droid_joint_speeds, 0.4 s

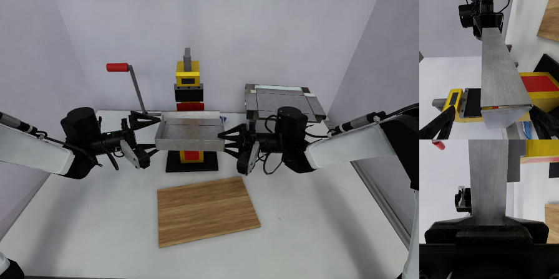R joints 30 114 61 46 -54 -93, 357 -30 192, 8 99 -7, -6 -6 -100, 40. L joints -16 101 42 56 53 92, 373 154 202, 36 -93 -5, -3 5 -100, 94. Camera -85 3 589, 75 0 -66, 1 -100 1

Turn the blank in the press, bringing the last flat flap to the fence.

[0.00, 0.00, -0.01, 0.01, 0.01, 0.01, 0.62, 0.00, 0.00, 0.00, -0.02, -0.01, 0.01, 0.01]
